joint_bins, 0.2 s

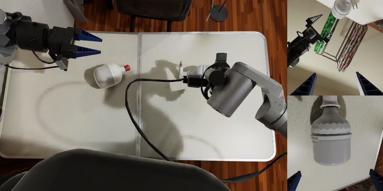R joints -46 -64 53 -118 -40 81 -121, 412 -269 169, 39 -9 -92, 92 13 38, 102. L joints -39 51 -24 -54 136 84 -17, 424 157 278, 6 -96 -28, 87 19 -46, 61. Camera 168 -27 858, 19 3 -98, 13 -99 0

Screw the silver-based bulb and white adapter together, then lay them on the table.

done
